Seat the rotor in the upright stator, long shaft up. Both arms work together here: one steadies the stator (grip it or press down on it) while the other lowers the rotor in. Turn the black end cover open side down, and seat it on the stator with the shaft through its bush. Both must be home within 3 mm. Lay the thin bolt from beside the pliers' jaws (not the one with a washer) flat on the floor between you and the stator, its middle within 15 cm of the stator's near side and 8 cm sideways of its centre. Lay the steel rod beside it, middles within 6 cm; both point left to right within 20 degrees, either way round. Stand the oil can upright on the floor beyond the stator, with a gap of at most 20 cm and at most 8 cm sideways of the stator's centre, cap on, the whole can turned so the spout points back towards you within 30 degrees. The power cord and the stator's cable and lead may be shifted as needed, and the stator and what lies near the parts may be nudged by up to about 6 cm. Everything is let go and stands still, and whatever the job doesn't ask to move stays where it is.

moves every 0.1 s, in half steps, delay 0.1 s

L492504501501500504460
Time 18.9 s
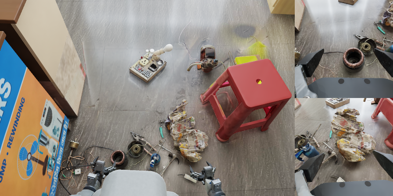C563 R576838315479556580597501524102e594745178 L446835322518557580598499479101e412760178

L486510502499498506460
L468522505498496512460
L457530509499496518475e471510521
L439542512496494527487e466514528
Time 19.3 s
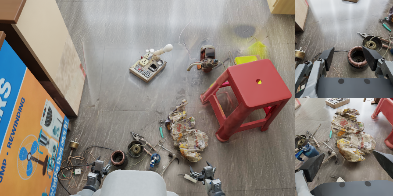C563 R576838315479556580597501524102e594745178 L439839324510559580598508482053e411761180

L431550513495494531495
L423554514497494533500
L419558515495492535500
L417560513494492537500
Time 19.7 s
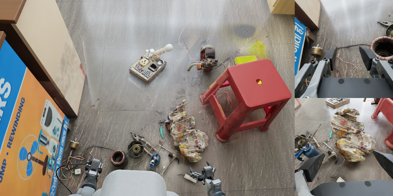C563 R576838315479556580597501524102e594745178 L423849327491561578594532486048e408766186

L419558515495492535500e494534539
L417560513495492535500
L417560513495494535500
L417562513495492535500
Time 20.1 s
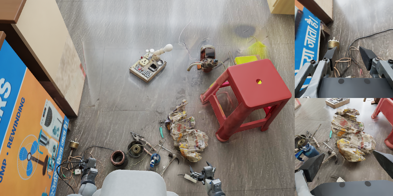C563 R576838315479556580597501524102e594745178 L405860330471558576583555490048e408773194

L417562513494492537500
L421560513493492535500
L421558513495492533500
L434552508496492527500
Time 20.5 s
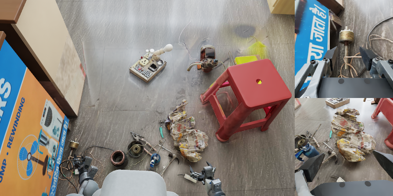C563 R576838315479556580597501524102e594745178 L388871333452550572566575493048e410781203

L448544506496494523500
L466530503496496515500e495516535
L478520501497498509500e490508524
L490510502
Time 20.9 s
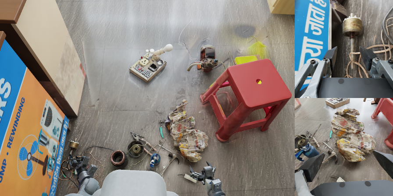C563 R576838315479556580597501524102e594745178 L380877334444545570557582493048e411785210

L498504500
hold
hold
hold
L497504509500500500479
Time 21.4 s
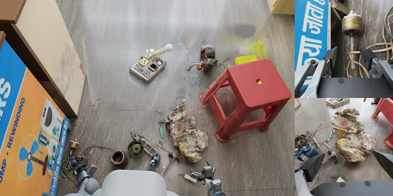C563 R576838315479556580597501524102e594745178 L379877334444545570557582493048e411785212

L496510515500498500479
L494522529498498500486
L494534539498496500500
L486536539
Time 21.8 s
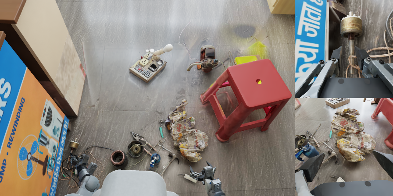C563 R576838315479556580597501524102e594745178 L378881340443545568557582493029e412788217

L483534531498498500500
L472532517
L471528511
L472522502
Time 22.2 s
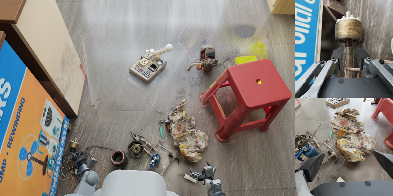C563 R576838315479556580597501524102e594745178 L374887345442545568557582493029e412790225

L478518501e483500521
L488510502498498500471e486498514
L498502502498500502471
L502502500500500500482
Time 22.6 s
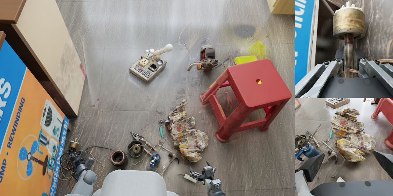C563 R576838315479556580597501524102e594745178 L371889345442546567556582493012e411790228

L500500500500500500488
L500500500500500500488
L500500500500500500488
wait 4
L500498502
L501494504
L504488515
L506484527
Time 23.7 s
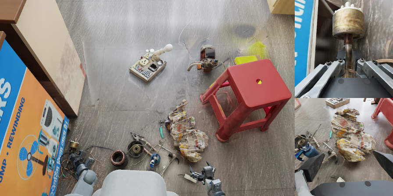C563 R576838315479556580597501524102e594745178 L371889345441546566556582492012e411791229

L510480549
L512476565
L514468573
L515462570
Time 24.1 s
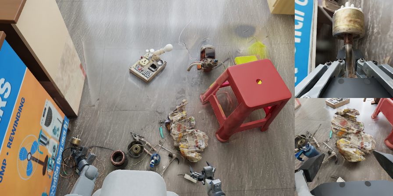C563 R576838315479556580597501524102e594745178 L374887354442548566557582491012e411791233

L523444553
L531428540
L535414531506502501490
L536412523506502501490
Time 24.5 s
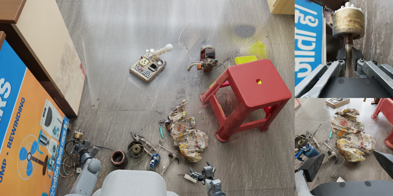C563 R576838315479556580597501524102e594745178 L379878359442548565557582491012e412792234

L525428518506502501490
L517446518506502501490
L504464514507500503490
L500476512507500503490
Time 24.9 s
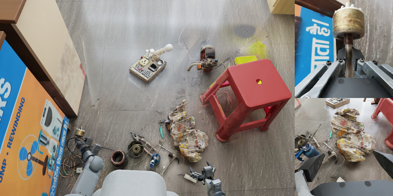C563 R576838315479556580597501524102e594745178 L383870360442548566557582491012e411791231

L498480511
L496482511
L496482511
L496480511
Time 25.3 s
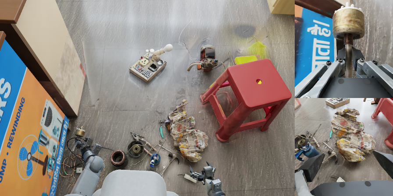C563 R576838315479556580597501524102e594745178 L383870361442547566557582492012e411791231

L497486509
L499490506
L499494504
L499496504
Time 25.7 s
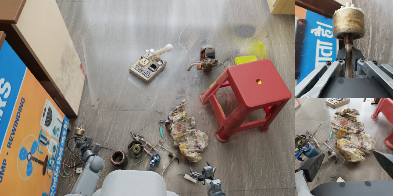C563 R576838315479556580597501524102e594745178 L383868362442546567556582493012e411791231

L498496502
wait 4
L502498502e498500498
L507494507500504502490e498498498
L514486514502510502490e497498494
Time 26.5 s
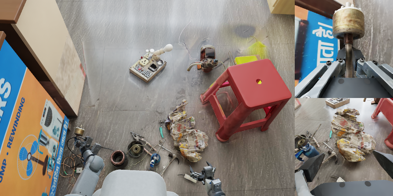C563 R576838315479556580597501524102e594745178 L383867362442545568555583493012e411791231

L524478521505514503490e496498490
L530470522507516507490e498498488
L538466524507522507490e498496486
L551464526506526509490e495496483
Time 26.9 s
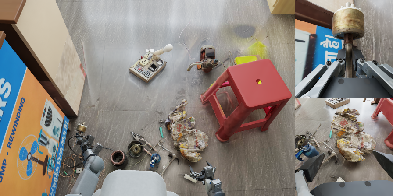C563 R576838315479556580597501524102e594745178 L389860368449538577550586490012e410791229

L557458525508528511490e495496483
L567452528508532513490e497494482
L579452524506534513490e497494480
L584452519504536515490e495494479
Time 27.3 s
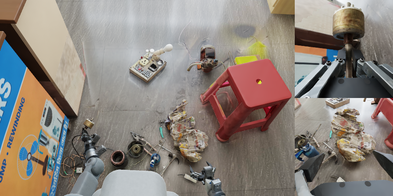C563 R576838315479556580597501524102e594745178 L403850374465529589538591485012e409789226

L591452512505540519490e494492477
L598458505503540522490e496492476
L601464496501540522490e496492476
L605468487500542524490e494490475
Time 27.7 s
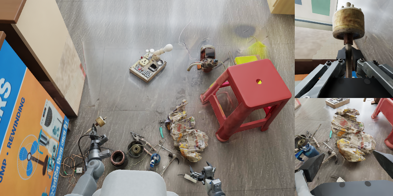C563 R576838315479556580597501524102e594745178 L423841376489522597515597479012e408788221

L604474479498542529490e494490475
L599482470497540531490e496490474
L593490463495538533490e496488474
L584498456495538535490e496488474
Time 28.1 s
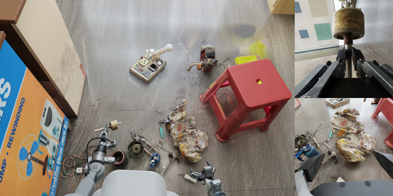C563 R576838315479556580597501524102e594745178 L444837370514525596483596477012e407786216

L574504454494536537490e496488474
L557510450492530540490e496488474
L543510451494528541490e496486474
L533514450494526541490e496486476
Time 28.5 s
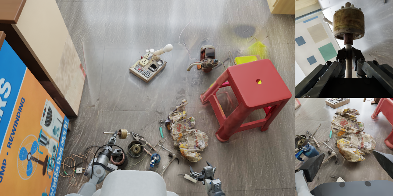C563 R576838315479556580597501524102e594745178 L457840360529537588448584482012e406783211

L517516453494522541490e496488476
L505514457495518543490e497488478
L494510462496516541490e497488478
L488506465498514539490e497488480
